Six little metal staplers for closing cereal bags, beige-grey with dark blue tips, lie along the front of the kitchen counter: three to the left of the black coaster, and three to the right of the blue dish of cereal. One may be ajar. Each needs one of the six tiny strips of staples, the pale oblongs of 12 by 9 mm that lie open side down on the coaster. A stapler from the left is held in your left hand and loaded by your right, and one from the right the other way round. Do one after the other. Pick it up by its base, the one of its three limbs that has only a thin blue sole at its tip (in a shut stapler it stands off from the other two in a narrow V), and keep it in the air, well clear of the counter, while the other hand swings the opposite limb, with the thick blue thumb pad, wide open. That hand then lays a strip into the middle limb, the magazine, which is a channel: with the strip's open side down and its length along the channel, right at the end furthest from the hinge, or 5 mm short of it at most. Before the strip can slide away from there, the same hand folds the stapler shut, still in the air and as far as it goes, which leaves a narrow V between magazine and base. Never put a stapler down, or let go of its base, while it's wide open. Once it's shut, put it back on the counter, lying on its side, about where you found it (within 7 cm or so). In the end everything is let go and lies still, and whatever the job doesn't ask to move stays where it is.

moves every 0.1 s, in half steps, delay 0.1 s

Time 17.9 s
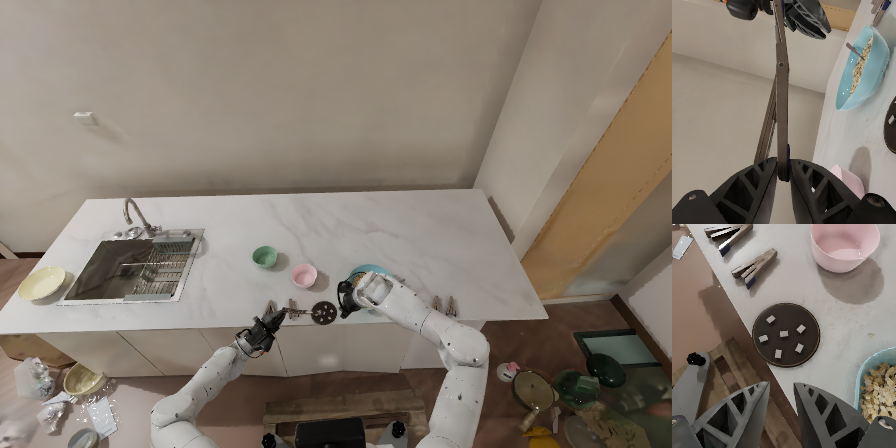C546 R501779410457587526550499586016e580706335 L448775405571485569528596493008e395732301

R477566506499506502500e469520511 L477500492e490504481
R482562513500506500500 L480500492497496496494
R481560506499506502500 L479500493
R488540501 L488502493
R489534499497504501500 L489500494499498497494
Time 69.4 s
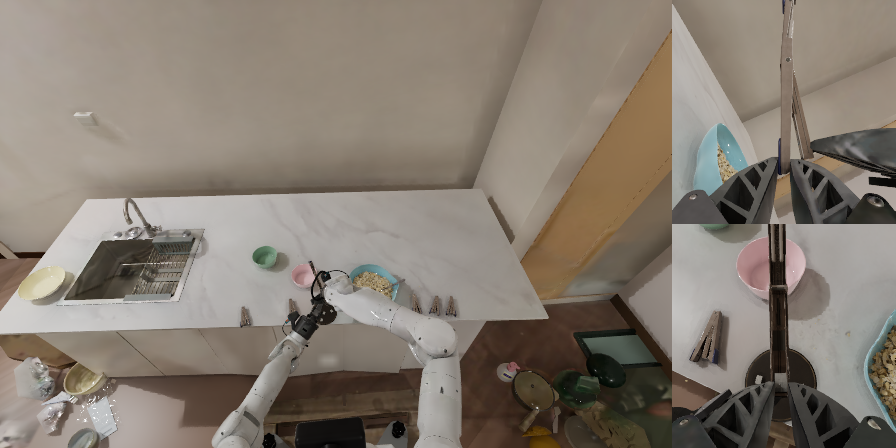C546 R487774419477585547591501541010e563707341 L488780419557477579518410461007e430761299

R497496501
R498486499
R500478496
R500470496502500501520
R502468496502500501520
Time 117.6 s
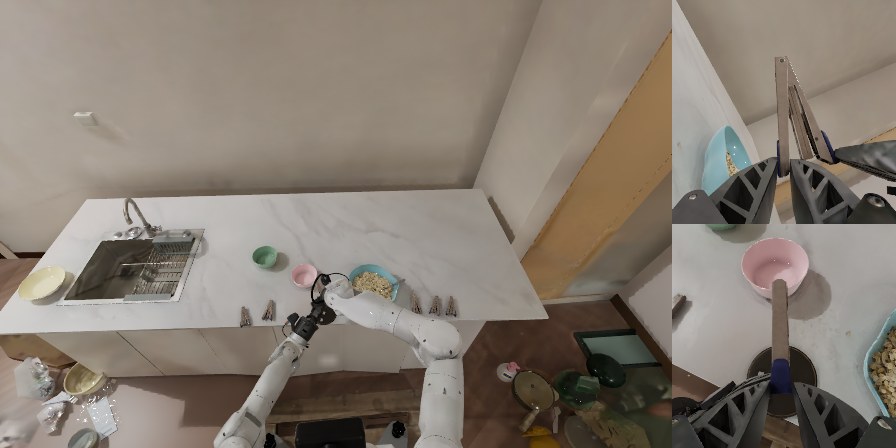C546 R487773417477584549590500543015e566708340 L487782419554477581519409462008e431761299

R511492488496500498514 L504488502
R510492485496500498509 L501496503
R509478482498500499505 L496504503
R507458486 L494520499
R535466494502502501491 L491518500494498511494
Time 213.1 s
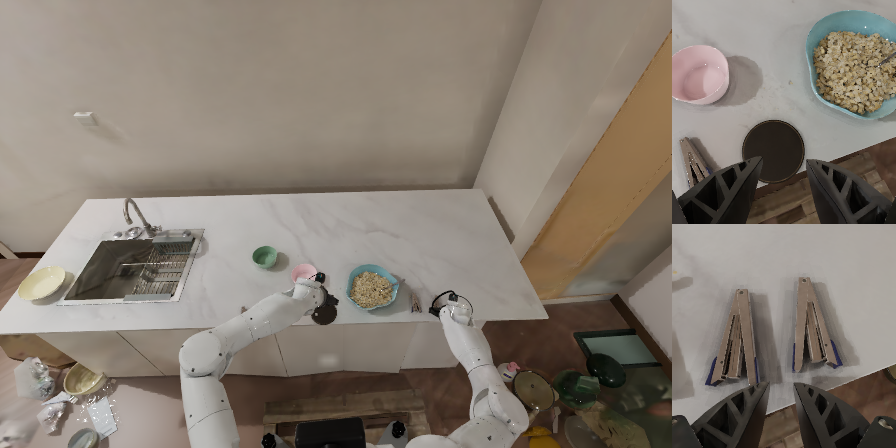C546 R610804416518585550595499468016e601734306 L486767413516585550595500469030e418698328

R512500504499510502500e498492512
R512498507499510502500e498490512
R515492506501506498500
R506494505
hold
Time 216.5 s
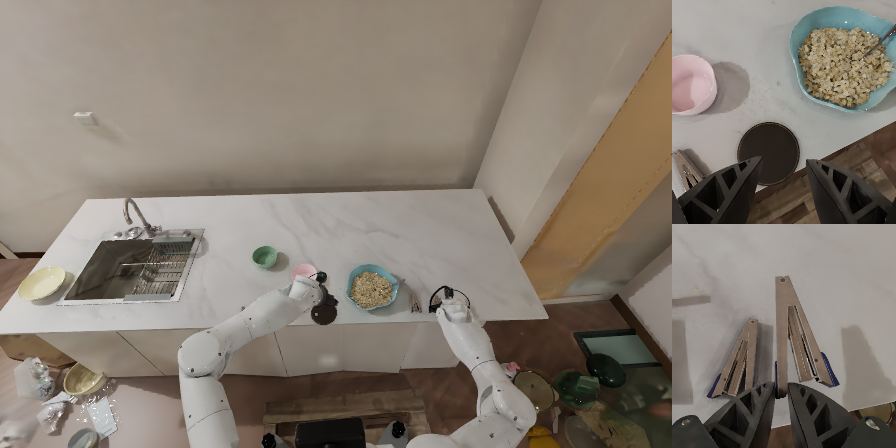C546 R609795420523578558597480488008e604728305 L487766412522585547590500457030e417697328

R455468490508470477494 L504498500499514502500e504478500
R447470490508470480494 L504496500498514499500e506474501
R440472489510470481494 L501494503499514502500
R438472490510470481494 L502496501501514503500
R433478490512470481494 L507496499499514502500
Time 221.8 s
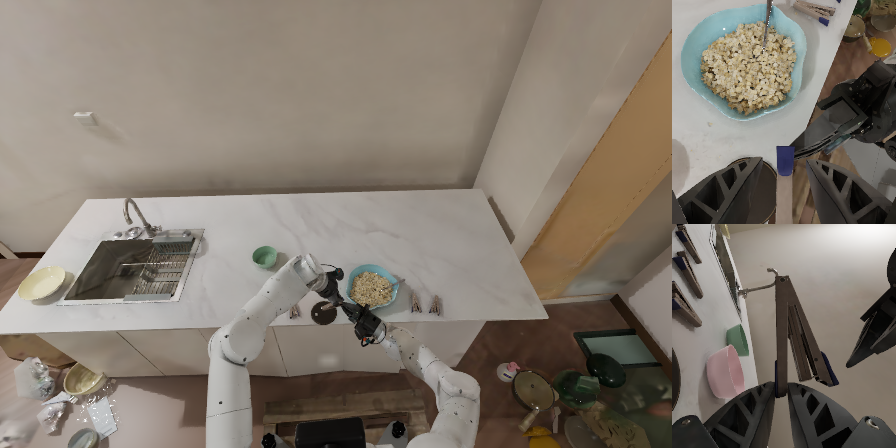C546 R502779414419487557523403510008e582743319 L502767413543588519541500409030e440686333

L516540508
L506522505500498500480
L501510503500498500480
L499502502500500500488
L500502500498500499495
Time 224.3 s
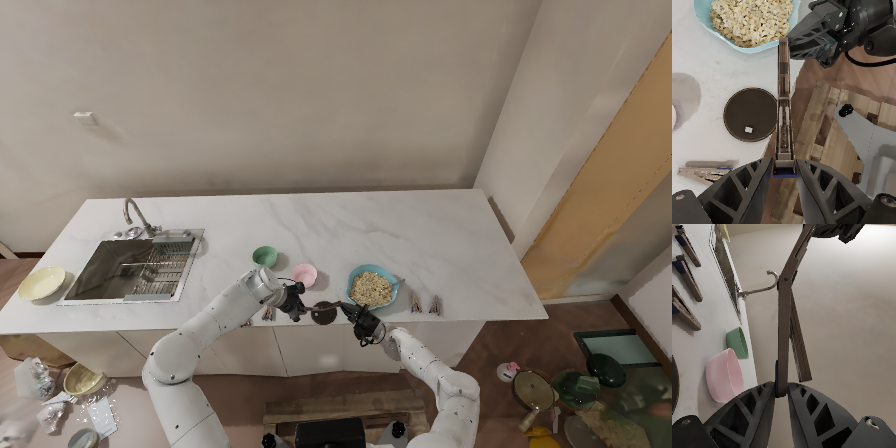C546 R501779413418486556524403511008e582743319 L469764398544588519541500409016e408680319

R507502504 L482528495
R507500504 L488520496
R505500503 L490518497
R505500503 L489516499499498502514
R504498502 L489512499499498502510
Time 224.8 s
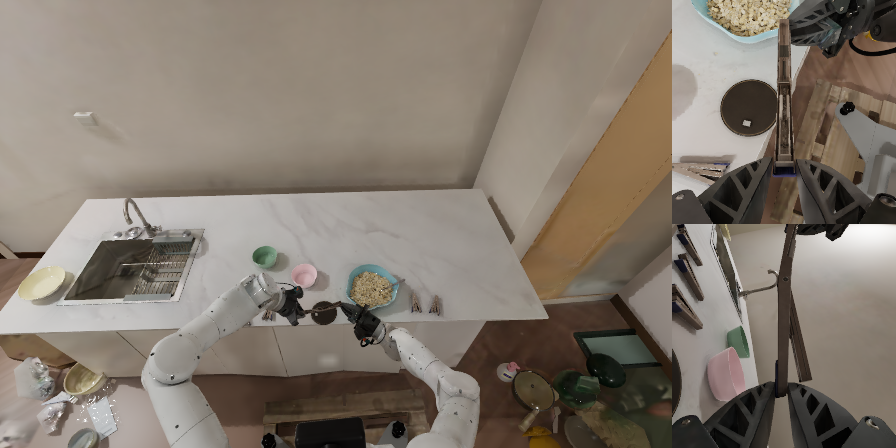C546 R501779414419487557523403511008e582743319 L467769397544588519541500409018e406682319

L488490496499500502505
R493496496 L483472493
R493498496 L488476498e486498488
R495498497 L494492499e491506495
R496498498
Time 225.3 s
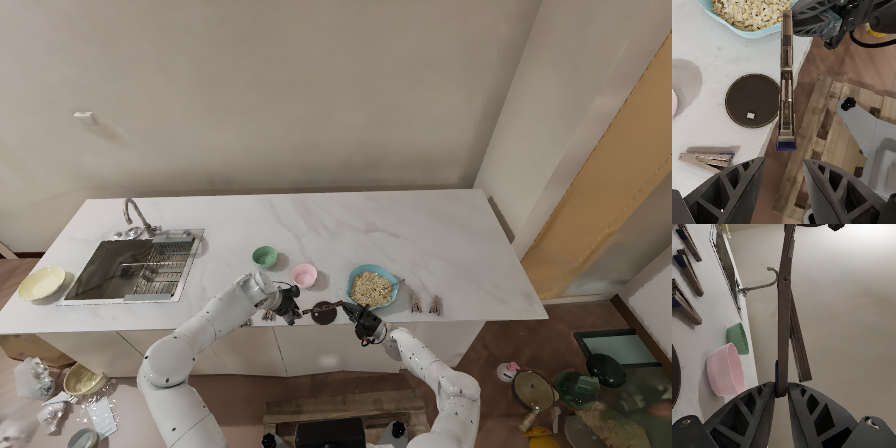C546 R502779414419487557523403510008e582743319 L464766397542589519541500409026e405681317

hold
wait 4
R505500498 L500474500501486498500
R513498498 L500450500501474498500
R533496497 L506448505503468499500
R548496496 L510462507503466499500
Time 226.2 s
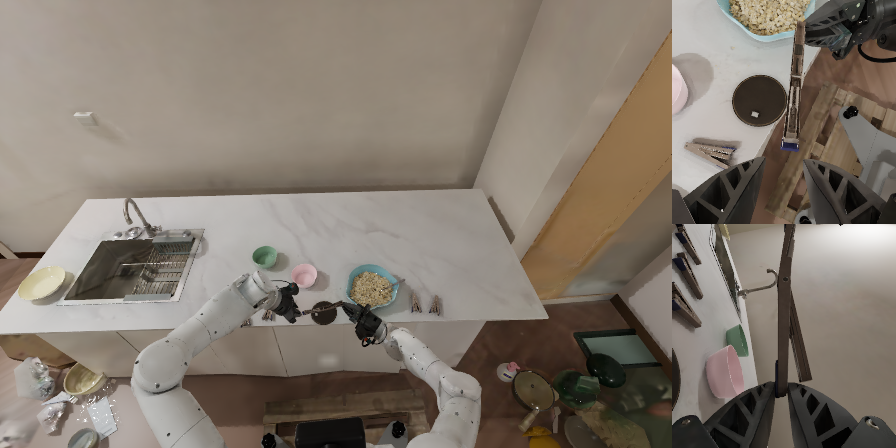C546 R503779413419486556524403511008e583742318 L464761396540588525553500415026e402681315

R559496495 L511480508503466499489
R565496493 L512488515503464499489
R569494493 L517502516501466498494
R571494494500504500494 L518510518502466501500
R569494493 L520532522502466501500e532498526
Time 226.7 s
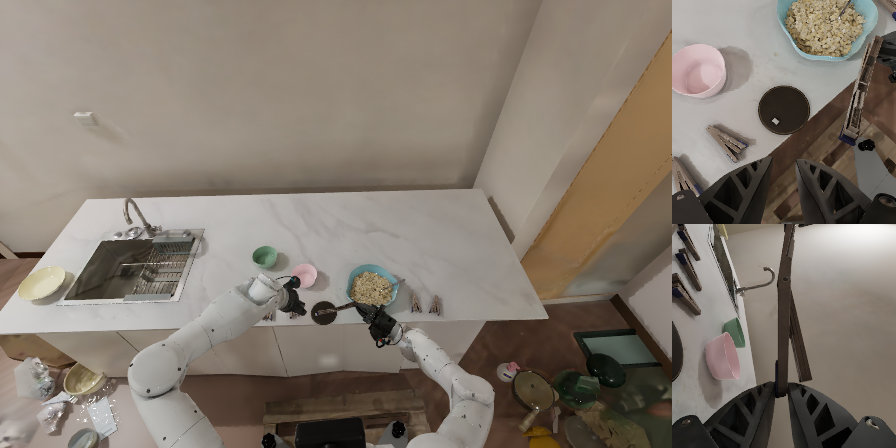C546 R517777412419486557524404511008e590739315 L466757400530587538579500439016e402682315

R570496492497506501494 L523548525503466499500e537504533
R565496493497506501494 L512562524501466503500
R557496491499506502494 L515568524499470502500
R543498495 L514556516500478500500
R539498495499504502494 L510558516500478500500
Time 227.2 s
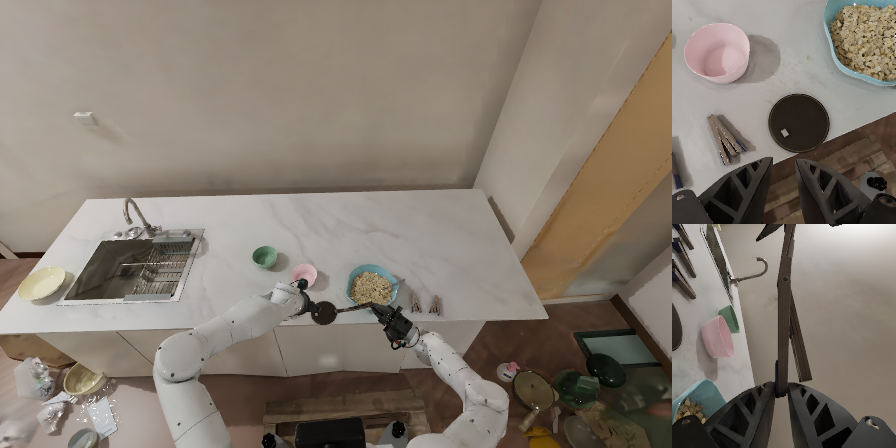C546 R531775410421485560527404511008e596736311 L471770407517587547594500465016e410686322

R540498496499506502494 L509564521500474500500
R540498496499506502494 L513566518500476500500
R535498494499504502494 L511566517500476500500e533556524
R534498495499506502494 L513568518500474500500e538564522
R531498496499506502494 L515566515500476500500
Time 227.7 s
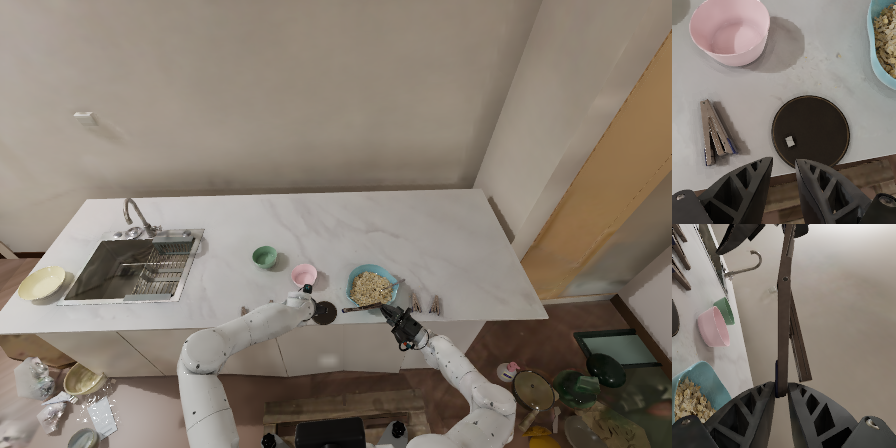C546 R540774409424483563529405510008e599735308 L473785412506586550599500487016e418696328

R527498496 L513556514500476500500
R524498497499504502494 L507548513500476500500
R521500500 L508540511502482501500
R515502497 L505532507502486501500
R510500498 L504518505500490500500
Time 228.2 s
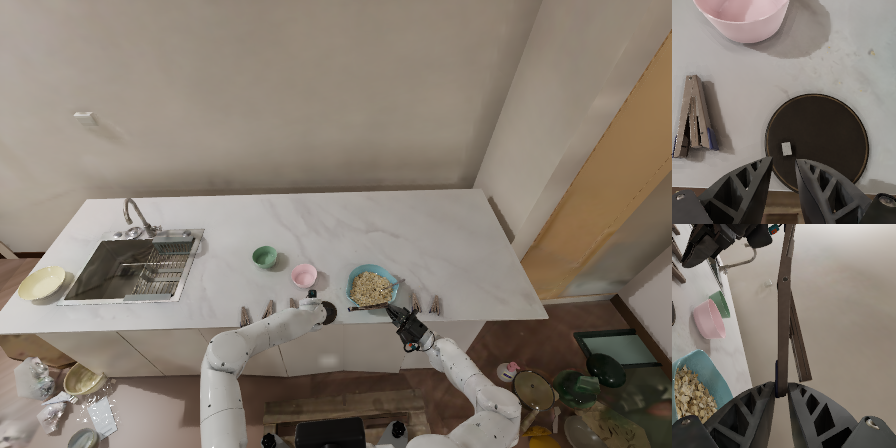C546 R544773408426482565531406510008e601734306 L476798415497586551600500506016e428706332

R512500499498502499494 L503514504500490500500
R510500498 L503514506501488498500
R510500498 L504516505500488500500
R509502500500502500494 L502514505502490501500
R509500500 L504514505502490501500e513522500
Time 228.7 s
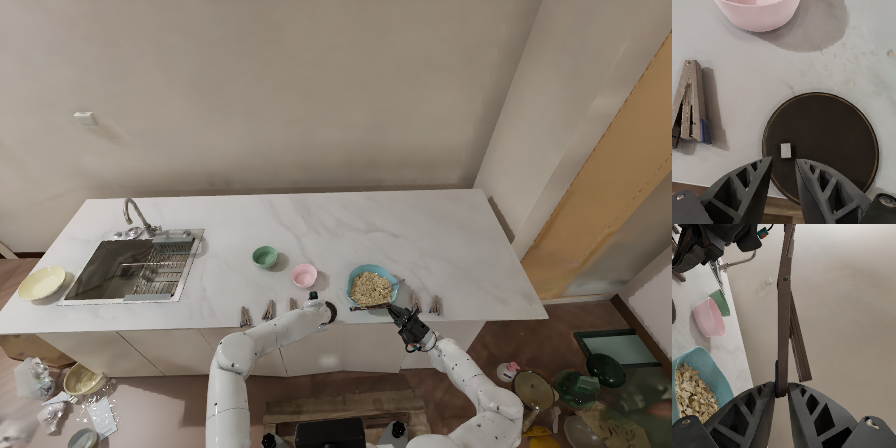C546 R546773408427483566531406510008e602733305 L476802416492586550599500516016e432711333

R509500500 L503514504500490500500
R509500500 L507512504501492498500
R507500499 L501506503
R506502501
R504502500
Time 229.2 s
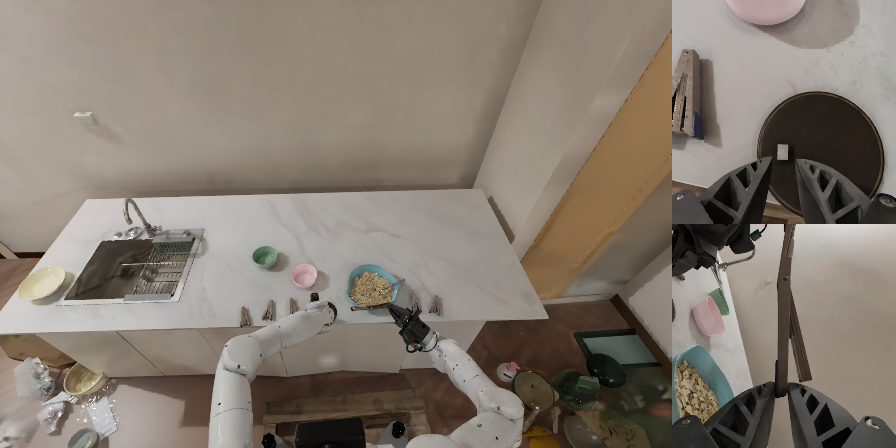C546 R547773408427483566532406510008e602733305 L477805416489586550598500521016e435714333

R504502500
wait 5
L501504503
L500510504
L499514506
L497516505
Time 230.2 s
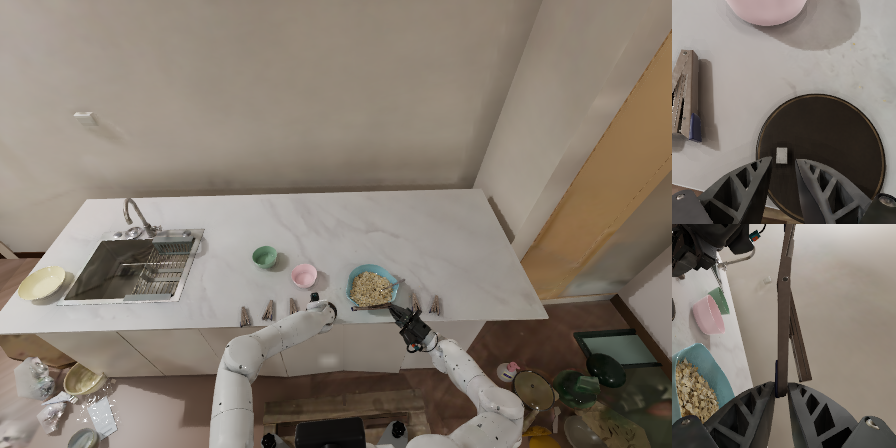C546 R547773408427483566532406510008e602733305 L477806417489586550597499522016e436715333

L497514505
L498510504
L498510504
L498512504
L499510502
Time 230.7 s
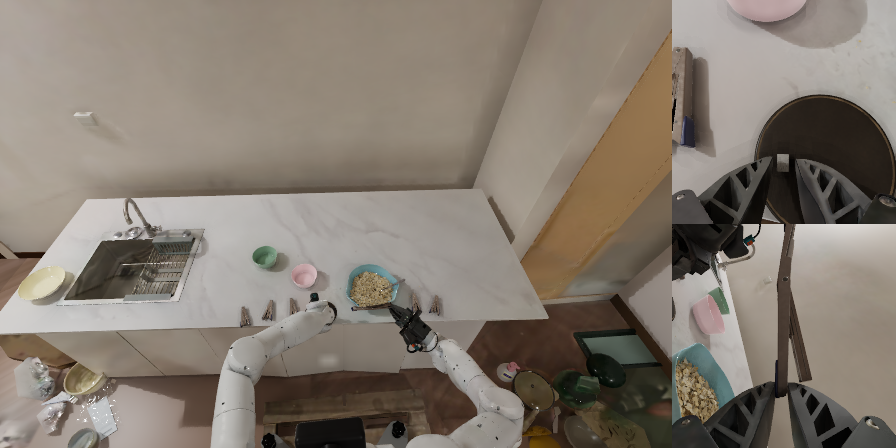C546 R547773408427483566532406510008e602733305 L476809419489586550597499522016e438717333

L500508500
L500506500
L500508500
L500508500
L501508498
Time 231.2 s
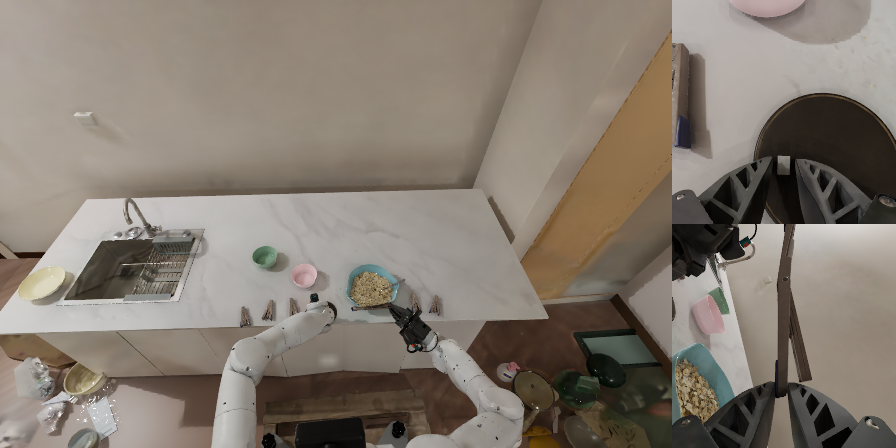C546 R547773408427483566532406510008e602733305 L476810419489586550597499522016e438718332

L501508498
L500500500
L500500500
hold
hold
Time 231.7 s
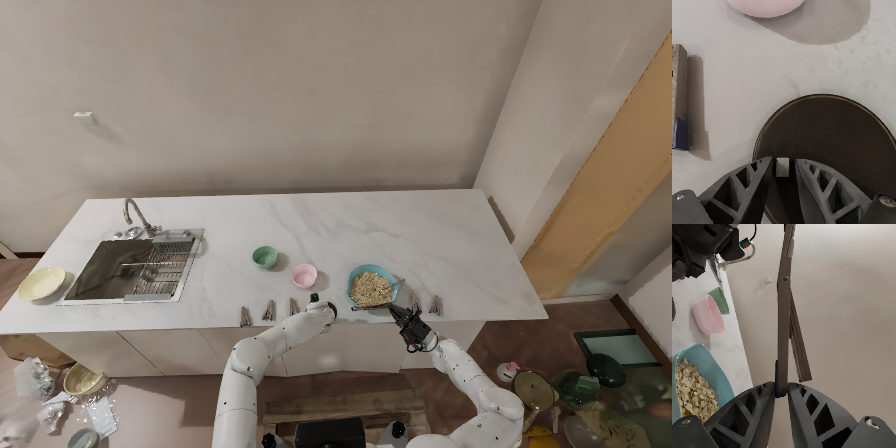C546 R547773408427483566532406510008e602733305 L476810419489586551598500522016e439718332

L501500498
L501498498
hold
L497498501
L497496501502498501491
L499496502502498501491
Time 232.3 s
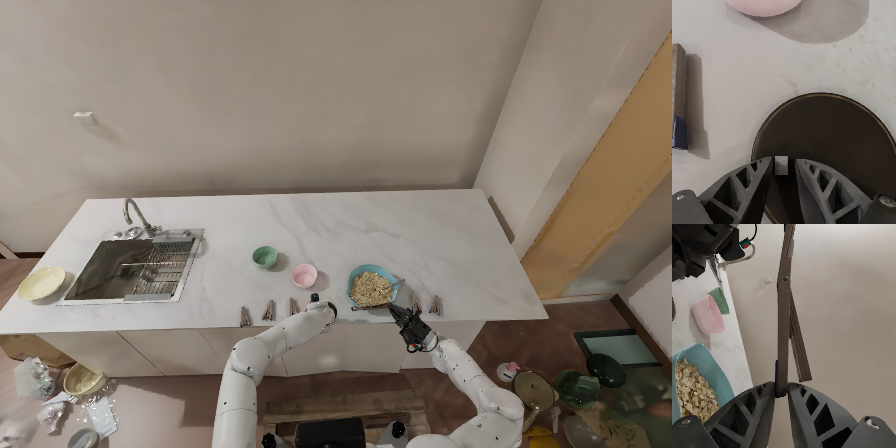C546 R547773408427483566532406510008e602733305 L477810419489586550598500522013e439718333

hold
hold
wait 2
L500468500500504500500
L500438500500510500500
L498426504501510498500
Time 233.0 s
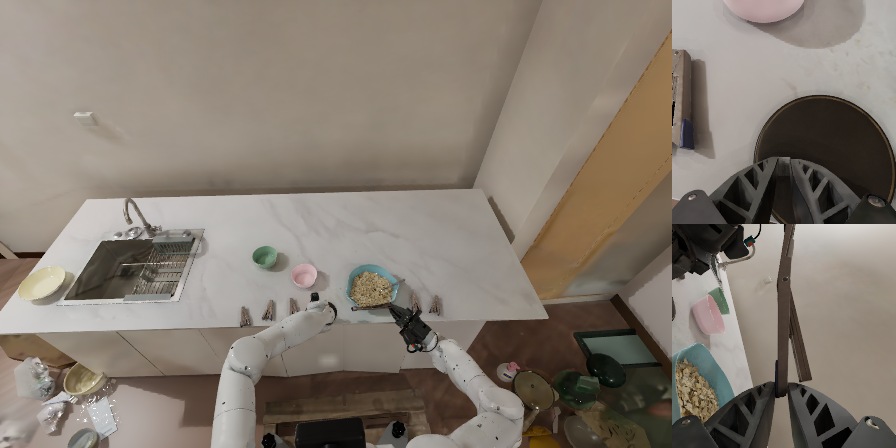C546 R547773408427483566532406510008e602733305 L476806419489586551598500520008e437715333

L502426501501516498500
L504426500500526500500
L504428502500526500500e457468491
L506428501501526498500e460472490
L512428499501528498500
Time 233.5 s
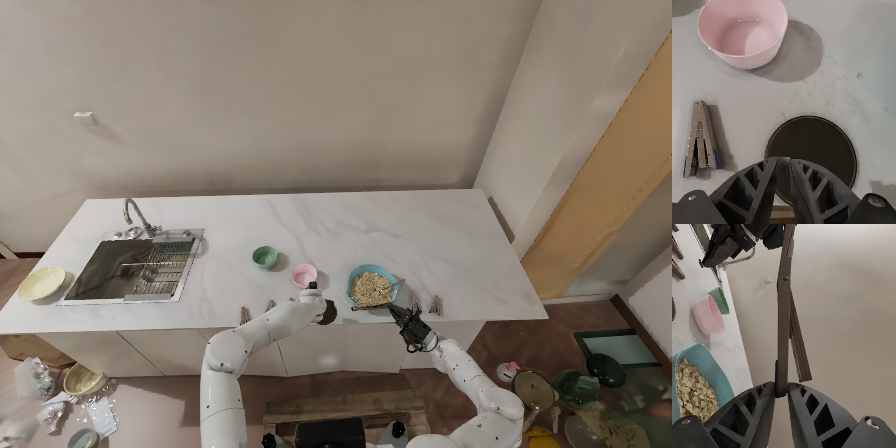C546 R547773408427483566532406510008e602733305 L477788419499586551600500501008e427704332

L509436500501524498500
R495500502 L512436499501526498500
R487500502 L514430498500532500500
R487500502 L511446501502522501500
R473500504 L512448502503524499500e488486493
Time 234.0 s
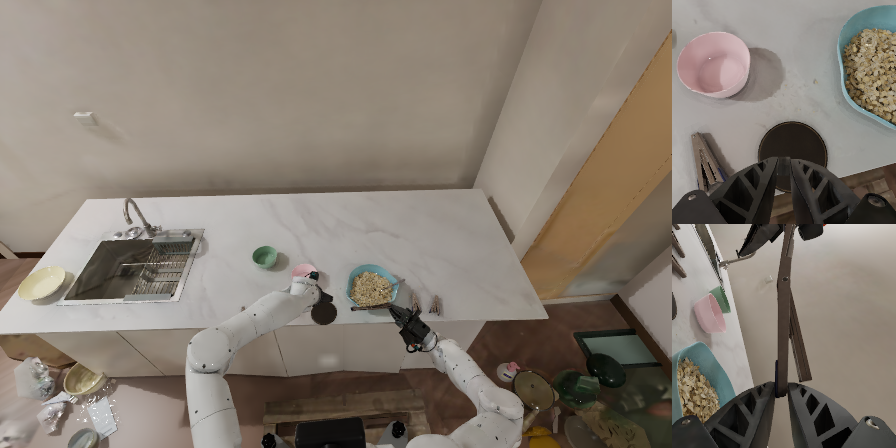C546 R547773408427483567531405510008e602734305 L480772418512586550597500476008e421696330

R461502509 L522444496498534499500e489482494
R443502511 L525440500499536497500
R434502513 L527448501503536499500
R425502515 L526464498500536500500
R422502515500500504494 L527472496500536500500
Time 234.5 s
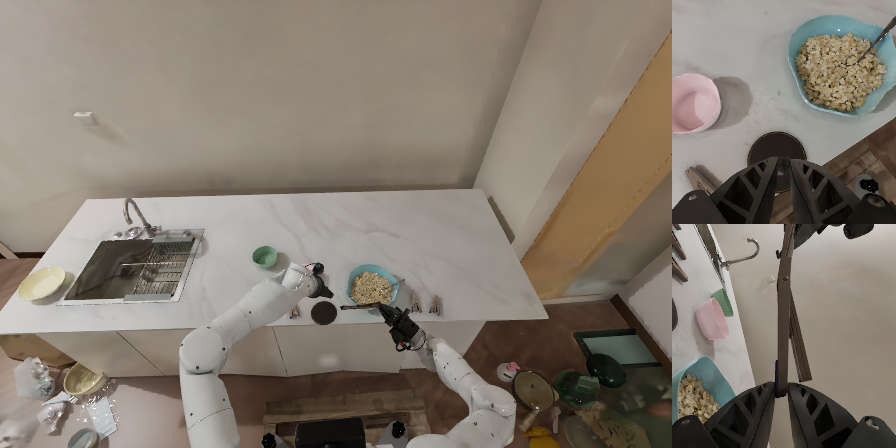C546 R536776411428484567530405510008e598736308 L486760417528586543585500447008e420691329

R448498509 L513488500500520500500e517470502
R446500508 L513498500499520502500e523472503
R438504515500498504494 L516502499501530503500
R447500511499498506494 L513502500502520501500
R446500512499498506494 L512514499499520502500
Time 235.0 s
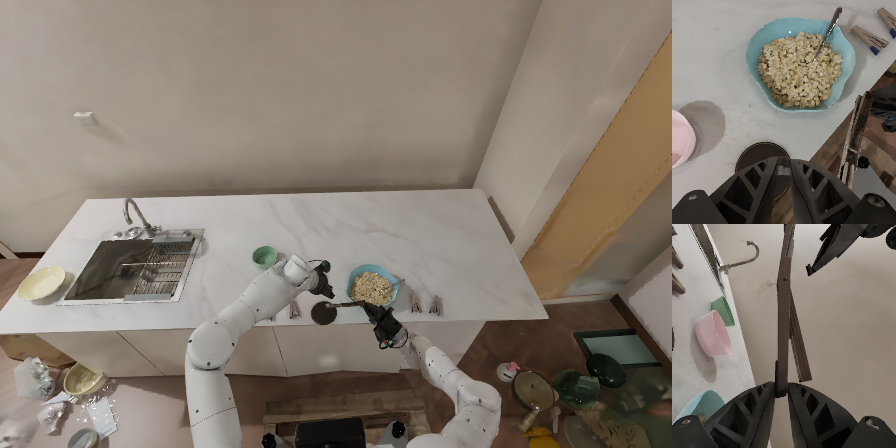C546 R522777413428482567533406511008e592740312 L491757417537586535569499427008e425686330

R441502514499498506494 L522522498499530502500e536498510
R448500509499498506494 L511518501500520500500
R455498508499498506494 L504520502501518503500
R459500513 L509524500500524500500
R459498510499498506494 L513528498499522502500
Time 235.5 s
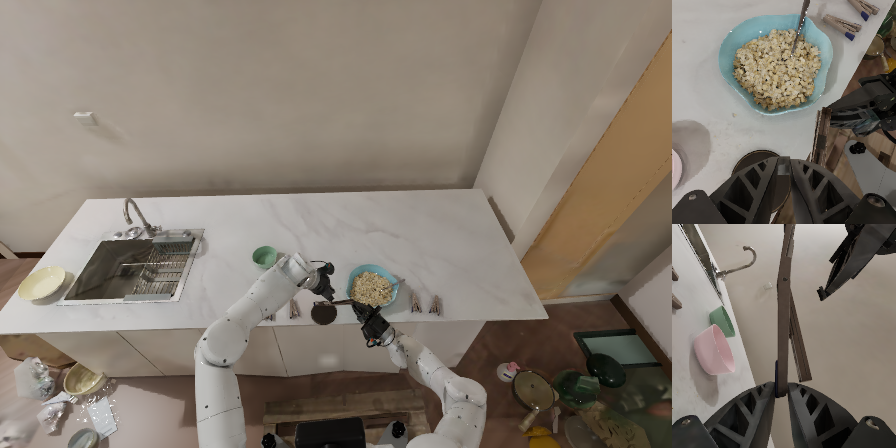C546 R511779415428480566536408512008e585744315 L495761416544586526552500414008e431687331

R471496507 L504518502499512502500
R477498506 L507516499500510500500
R478498507500498504494 L504518500500510500500
R479496505 L506520497498508499500
R481496506 L505516498500508500500
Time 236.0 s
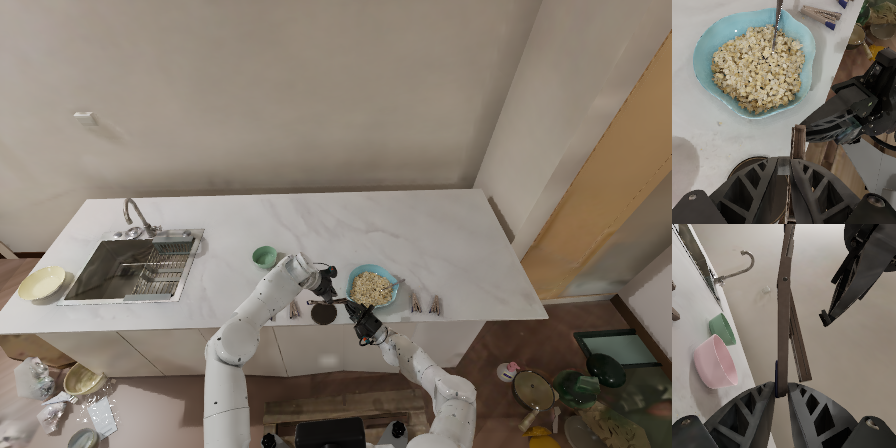C546 R505779417427479565539409513008e579746317 L497766416547586520541500409008e436690333

R481496506499498502494 L504516497499508502500
R481498506 L505514498499508502500
R482498504500500504494 L504514500500508500500
R487498502e488510498 L503512499
R493498501 L501508498
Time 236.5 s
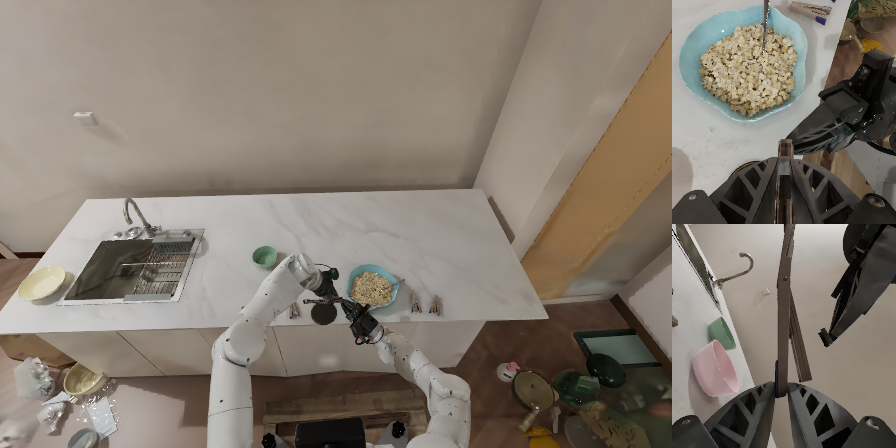C546 R501779418427478565540409514008e576747318 L498769416548586517535500406008e439693334

R496500498 L501502498
R496500498
hold
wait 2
L507508499
L512514502
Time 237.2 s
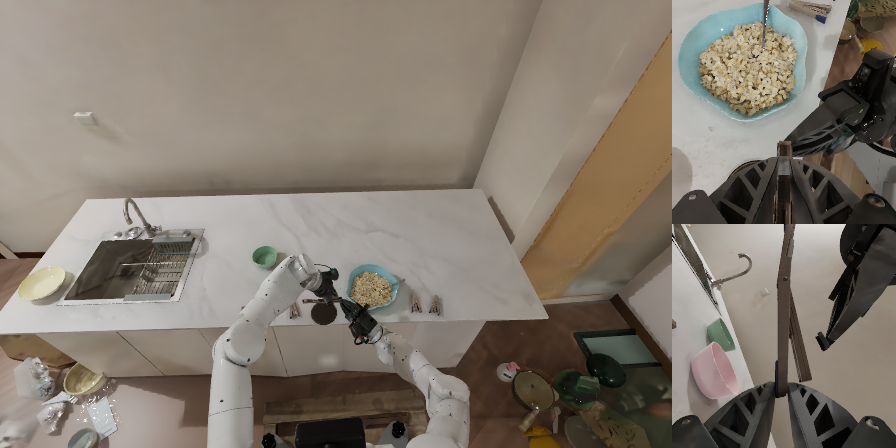C546 R501779418427477565541410514008e576748318 L498770416548586517534500406008e439693334

L514516503
L510514503500502500500
L505508503
L499508502
L497510501
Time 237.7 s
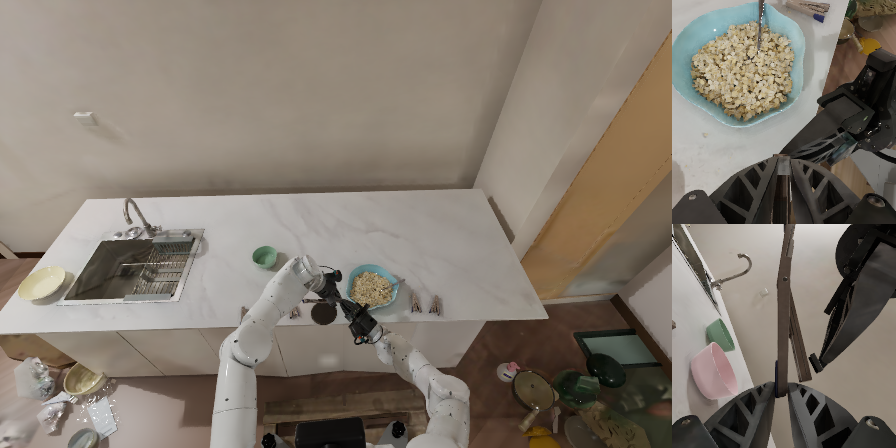C546 R501779418427477565541410514008e576748318 L501772416548586516533500406008e442696335

L496510498
L496508500
L495506502
L494506503
L495506502
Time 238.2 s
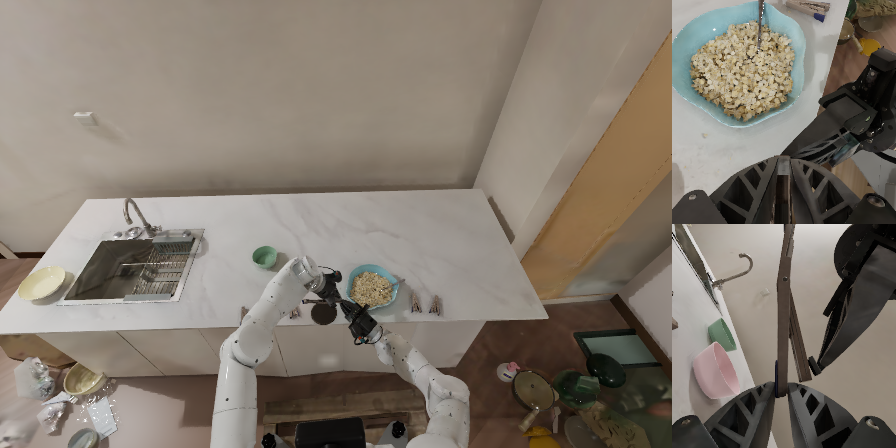C546 R501780418427478565541410514007e576748318 L501773417548586517533500406008e443697335

L496506500
L497504501
L497504501
L496504498
L496504498
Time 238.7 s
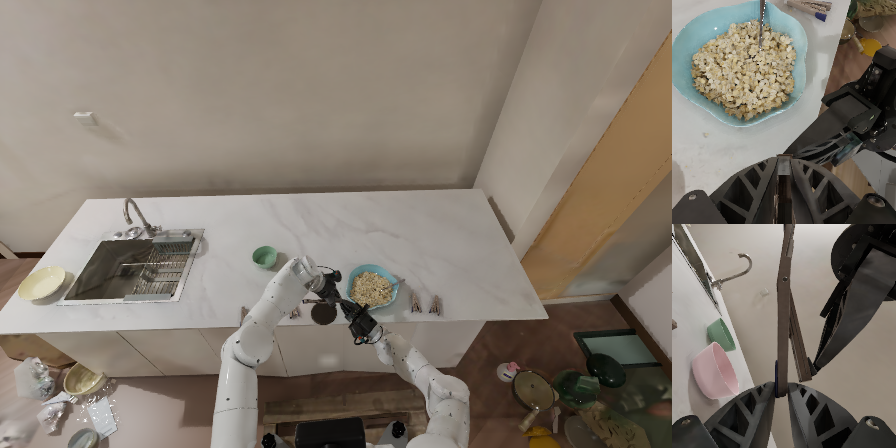C546 R501779418427478565541410514007e576748318 L501774417548586517533500406008e443697335

L496502498
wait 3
L494500499
L494500499
L496500500
L496500500500498500505
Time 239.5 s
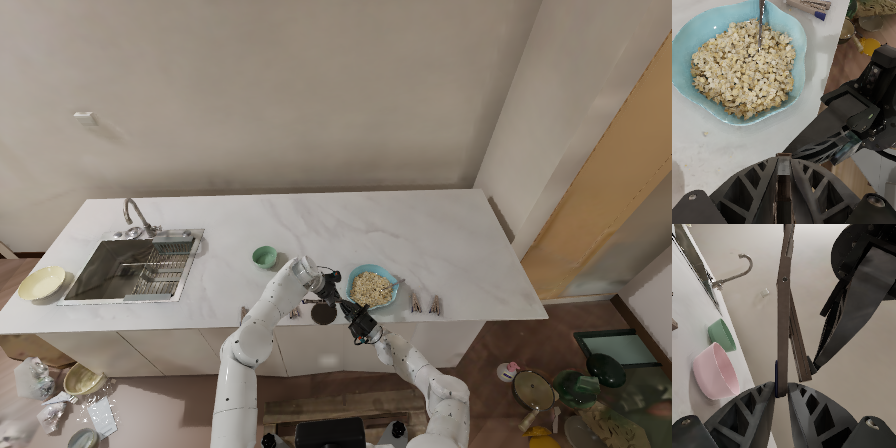C546 R501780417427478565541410514007e576748318 L501774417548586517533500406008e442697335

L496500500500498500505
L497498501
hold
L496486500
L496476500
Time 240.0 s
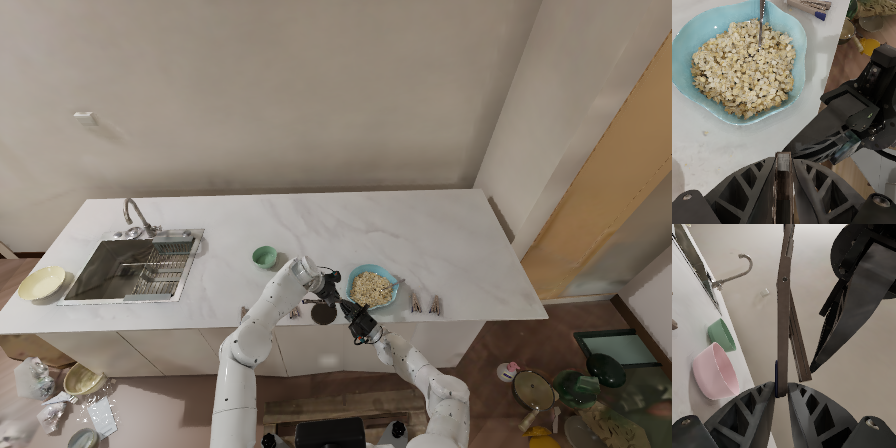C546 R501779418427477565541410514007e576748318 L500773416548586517534500406011e441696335

L484466496
R499508497 L473460491
R497508496 L481470497
R497508496 L499484502
R499506497 L506494501
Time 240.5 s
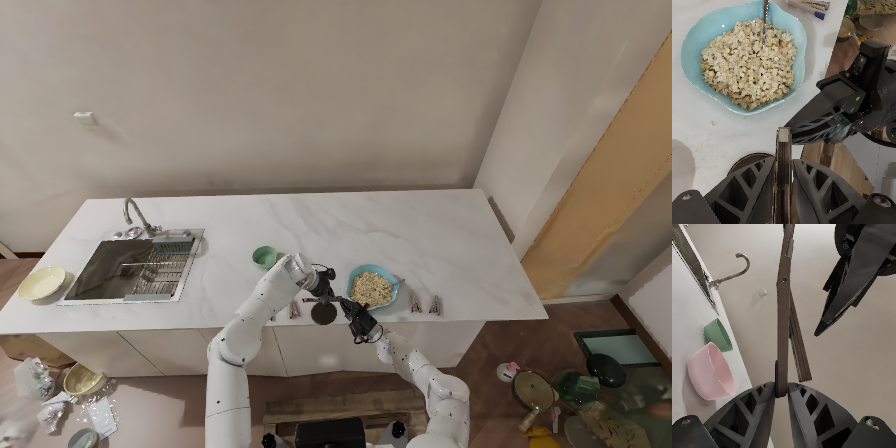C546 R501778418428477565541410514007e576748318 L495768415547587517534500406012e436691333

R499506497 L505494503
R498504499 L505494503
L506494501
L506494501
L504496500
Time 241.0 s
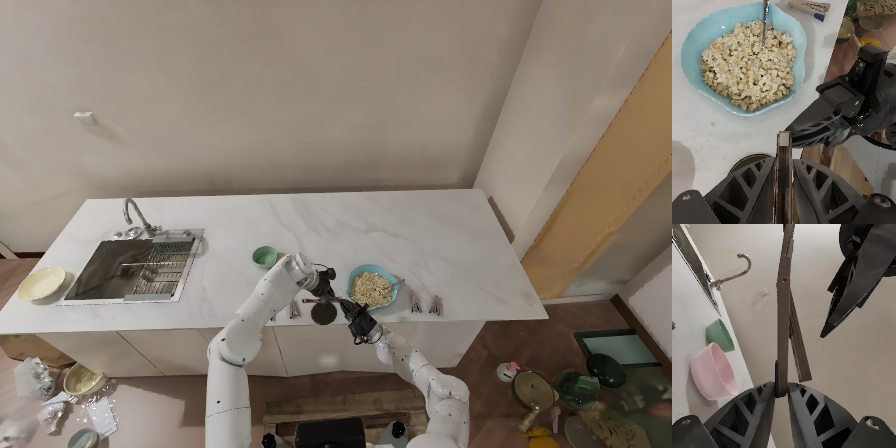C546 R501779418428477565541410514007e576748318 L496768415548586517534499406012e437691333

hold
hold
hold
hold
L472472492502500501489
L446446483501500503489
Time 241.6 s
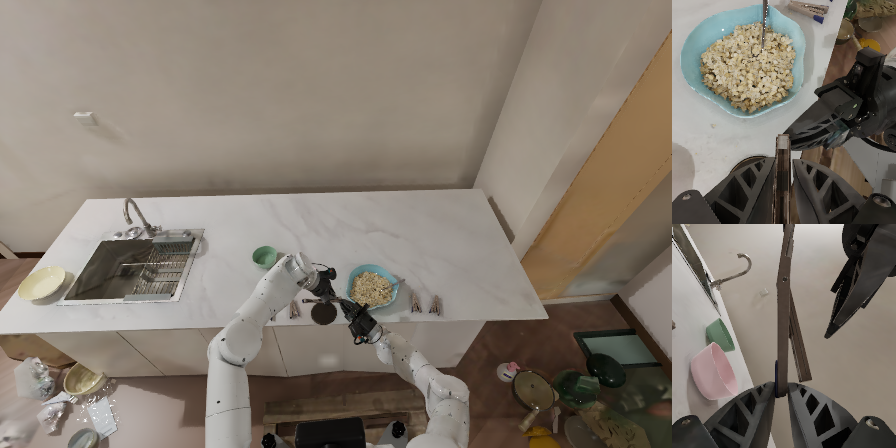C546 R501779418428477565541410514007e575748318 L496767414548586517534499406008e435690333

L426436482
L427444475498500504500
L427460475
L431472477
L443484479498500504500
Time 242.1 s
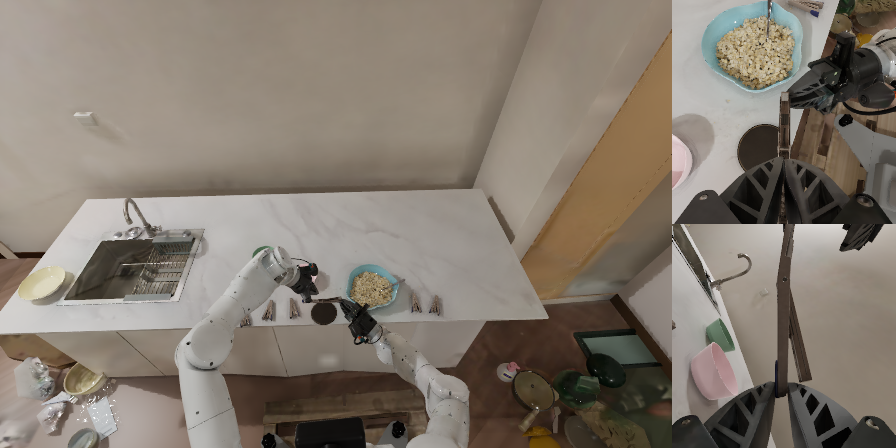C546 R501779418428477565541410514007e575748318 L479753409546587517534500406000e422680327

L443500479
L438514476500502504500e451510477
L440518480e454514480
L470532484
L479554489
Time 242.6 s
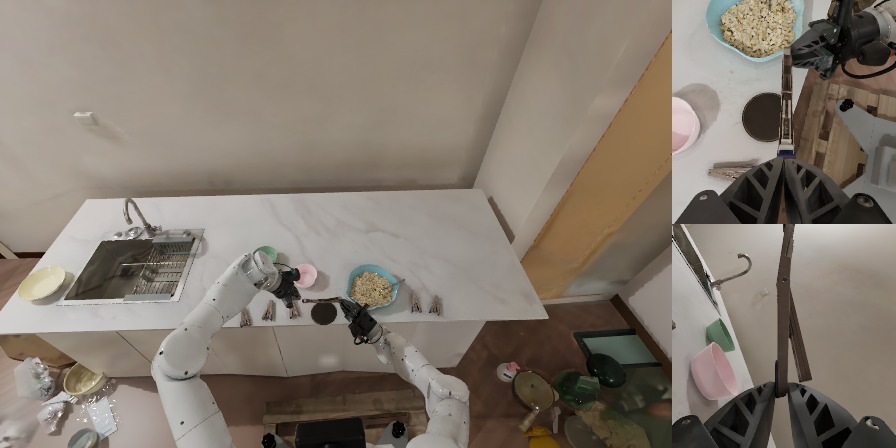C546 R501779418428477565541410514007e575748318 L465755405544588517533501406000e412680322

L497556496
L520544506
L536496512
L540456514
L549444519
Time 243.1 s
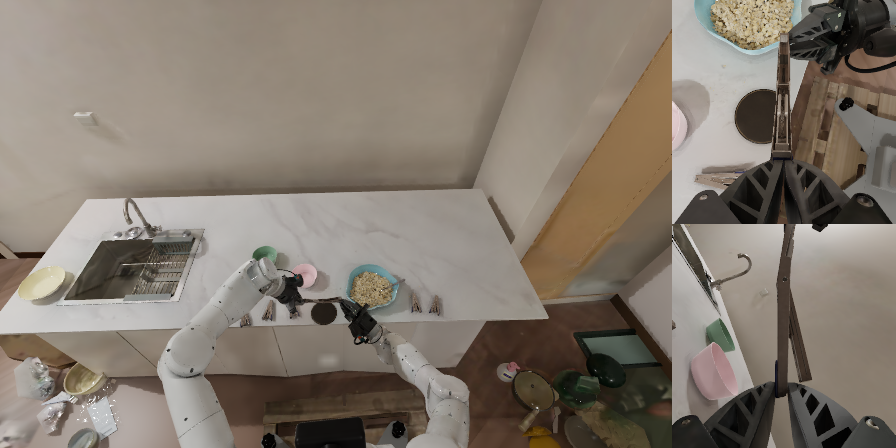C546 R501779418428477565541410514007e575748318 L468761405544589515533500406000e414683324

L559452522
L563468522
L562478524e547514522
L560496523e546524524
L563508522
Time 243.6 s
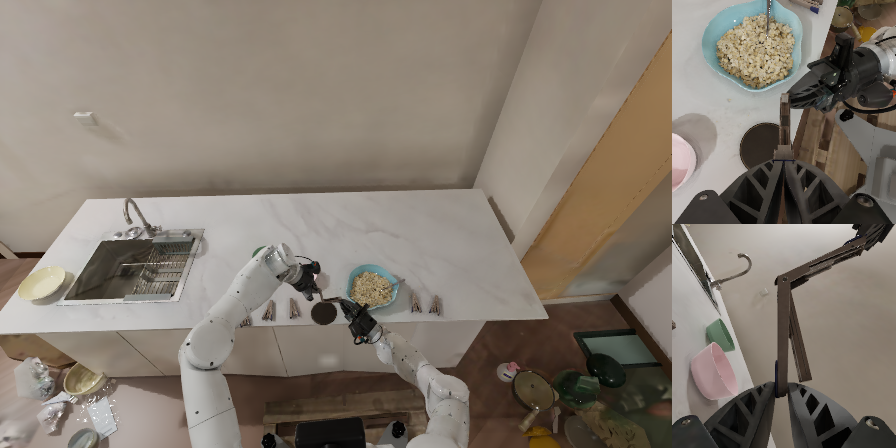C546 R501779418428477565541410514007e575748318 L483752411544589516533501406000e425682328

L558522519
L553532519
L545544517
L536546512
L520532508
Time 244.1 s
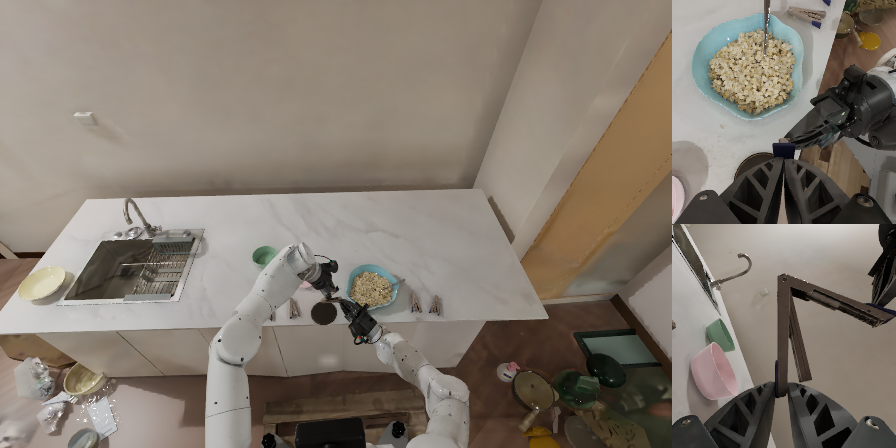C546 R501779418428477565541410514007e575748318 L497758416544588516533501406000e438689333

L511530506
L508532506
L508534502
L505528503
L501518503
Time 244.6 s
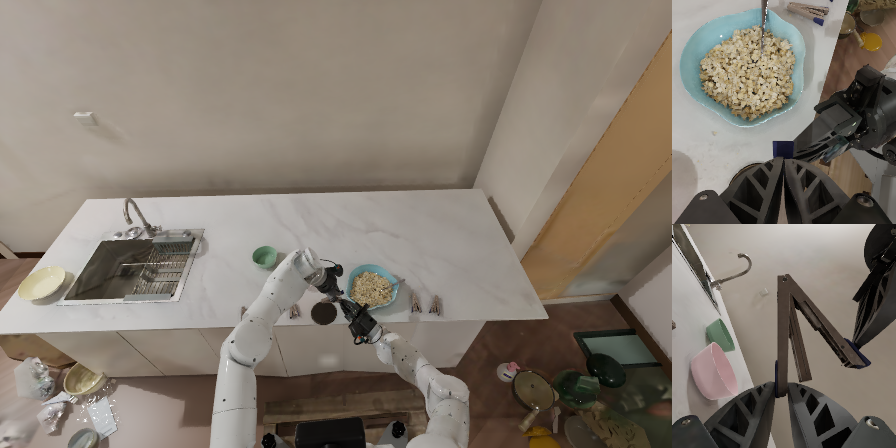C546 R501779418428477565541410514007e575748318 L501766417544588516533500406000e443694335

L500516500
L497516501
L497518501
L497518501
L498518499
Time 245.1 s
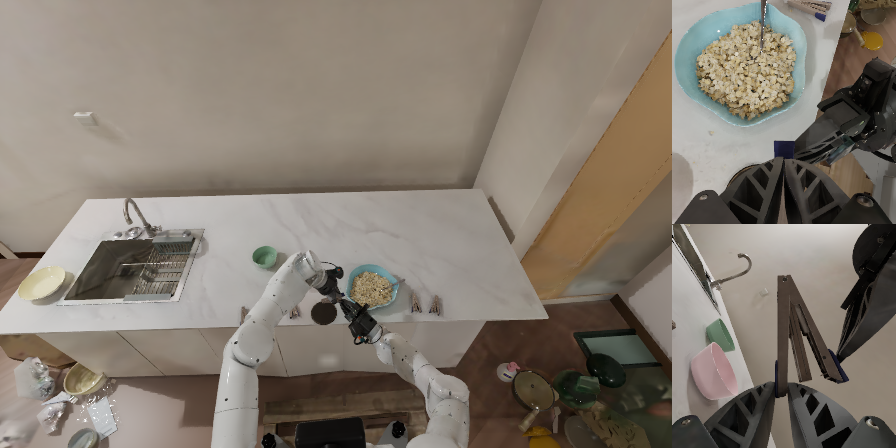C546 R501779418428477565541410514007e575748318 L501769417544588516533500406000e444697335

L498516499
L500510500
L498508499
L498506499
L496506498
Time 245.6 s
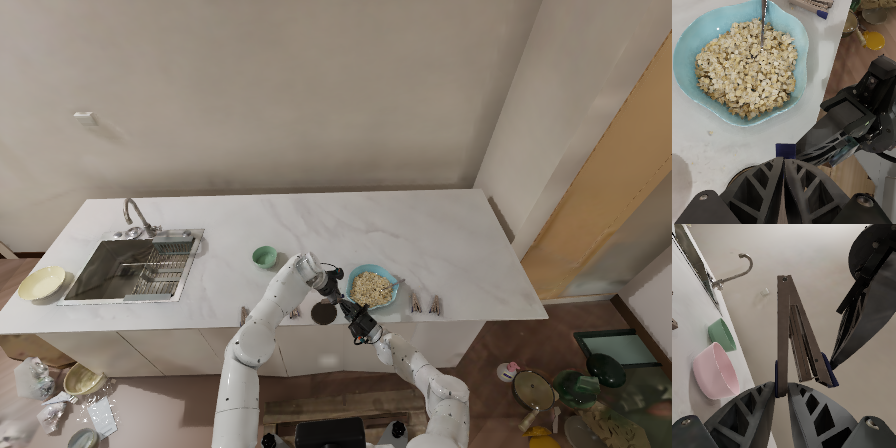C546 R501780418427478565541410514007e576748318 L501771417545588516533500406000e444697335

L496506498
L496506498
L496506498
L496506498
L498504499
L498504499
L487476495
L475450491
L475444496
R505504498488510496494 L486458497501488498540
R511504497479522493494 L490470493502478496540
R523502490476526494494 L488472489503476495540
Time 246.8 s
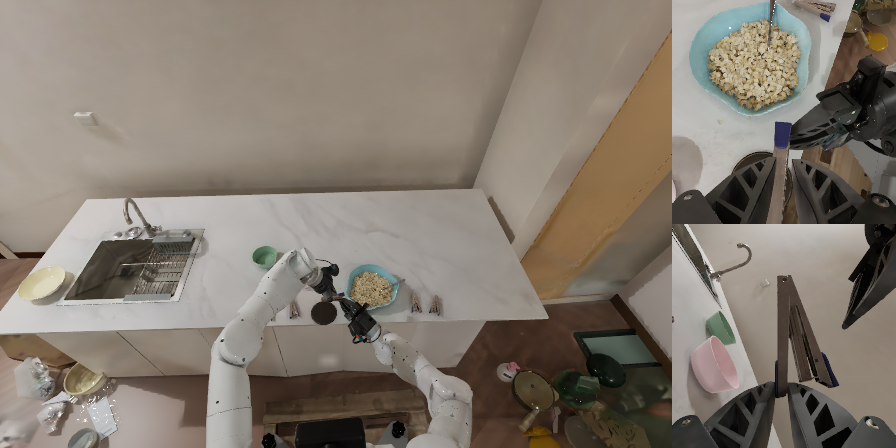C546 R501779419432482571541410516007e579747317 L496763416543589519539501408021e437691333

R535506489475526496494 L487472486502478496530
R547506488474526498494 L485476485502478496516
R553504489476526499494 L483478484502478496506
R561504491476524499494 L478480482502478496500
R567504492475526500494 L478480482505478496500
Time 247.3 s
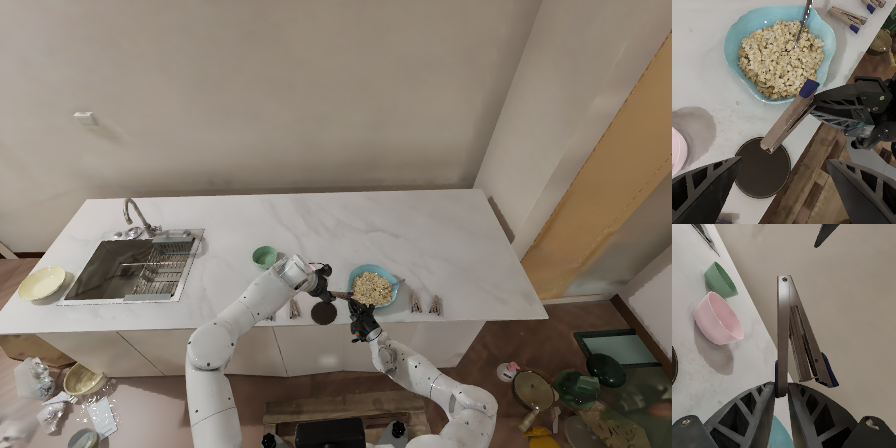C546 R511779418451501587544414525007e591744309 L491759413539587530559501419059e423688329

R575504494477526501494 L476484481502480496500
R574504492478524504494 L478490477502482496500e466480478
R550504495486516502494 L487492486502488496500e483470484
R550504495486514502494 L479492489502490501500
R565506496480520503494 L473492488503486499500
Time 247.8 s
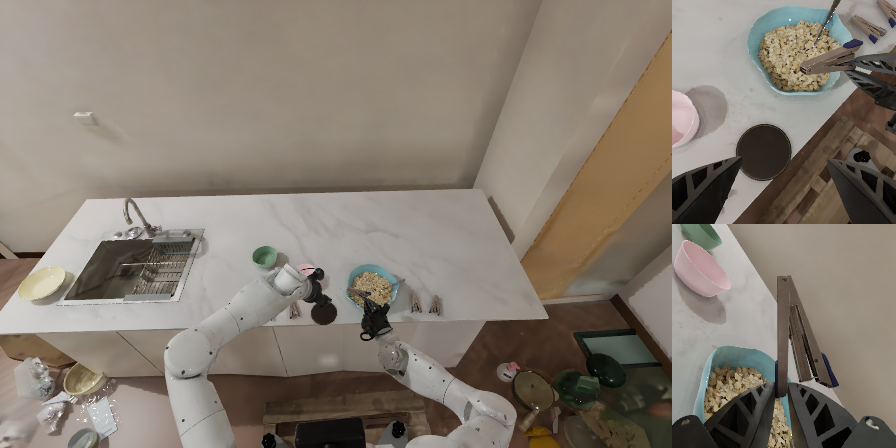C546 R527779418470516594552421531007e599740304 L485757409535586537571501430059e413686324

R560502498486516502494e518494478 L480492487501488498500
R556502496487516502494e517496477 L482490486501488498500e483480484
R569512493482520504494 L478490486503486499500e481476481
R562508494484516505494 L473494488504488500500
R564502498486516504494 L478496486501490498500
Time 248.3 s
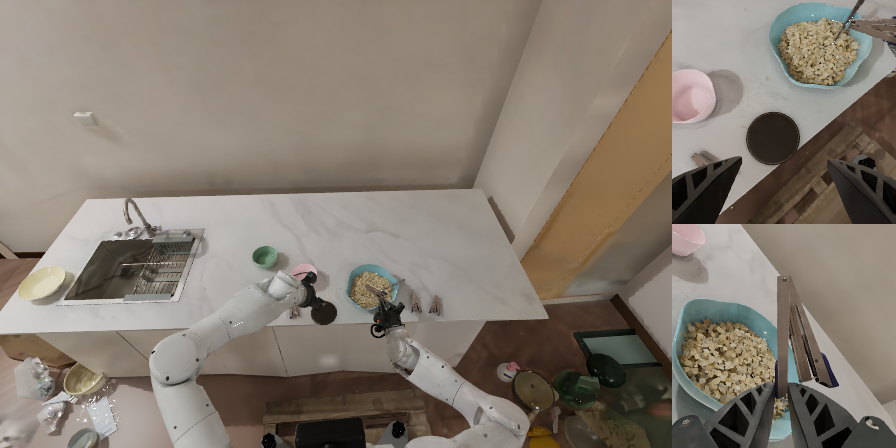C546 R543779418485529594561428532007e603737300 L479756405531585542579502439059e408683320

R572504497484520505494 L474496484501488498500
R564504498486518506494 L477494488503488499500
R564506498486518506494 L477496483501488498500e485484481
R572510497485520508494 L475496483501488498500e483482480
R565506500487518507494 L473496488503490499500
